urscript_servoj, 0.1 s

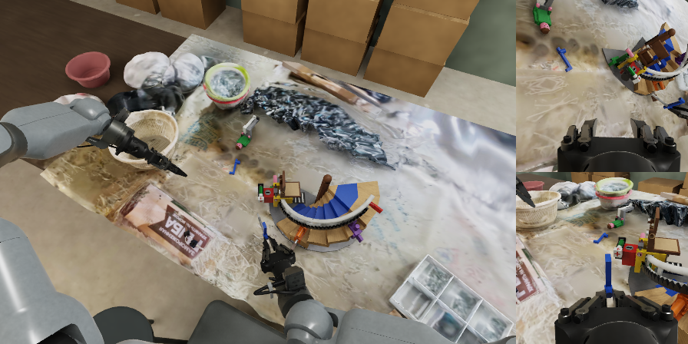R joints 27 51 -96 129 91 5 46, 417 70 107, 60 58 -55, 70 -72 0, 11. L joints 110 37 -28 -70 -111 23 70, 470 377 167, 18 -75 -64, -36 -65 66, 51. Camera 135 -39 949, 47 23 -85, 44 -90 0
servoj([0.4759, 0.8913, -1.6704, 2.2492, 1.5880, 0.0952, 0.8083]) # right
rq_move(222) # right
servoj([1.9171, 0.6486, -0.4906, -1.2208, -1.9393, 0.4095, 1.2147]) # left
rq_move(109) # left

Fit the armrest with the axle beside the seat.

servoj([0.4403, 0.9012, -1.6092, 2.2663, 1.6353, 0.1758, 0.9868]) # right
rq_move(255) # right
rq_move(105) # left
